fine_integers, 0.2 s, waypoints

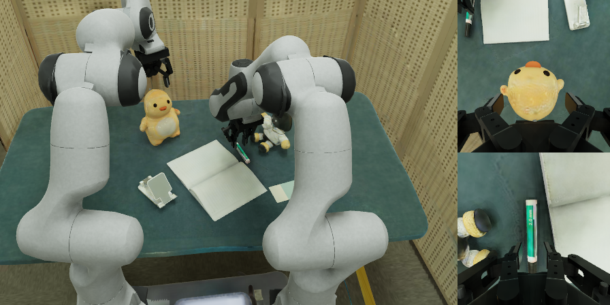R 606 -83 43, -1 1 -100, -44 90 1, 31. L 676 210 216, -15 -11 -98, -57 82 0, 85. Camera -497 -57 1077, 71 1 -70, 2 -100 1
60573,-8289,4324,7068,-30577,-156,3069,67597,20966,21575,8897,-28228,818,8499

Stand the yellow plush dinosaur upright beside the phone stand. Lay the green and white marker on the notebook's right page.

60789,-8361,2993,7108,-30606,-110,3118,68104,20989,18708,8980,-28287,798,8500
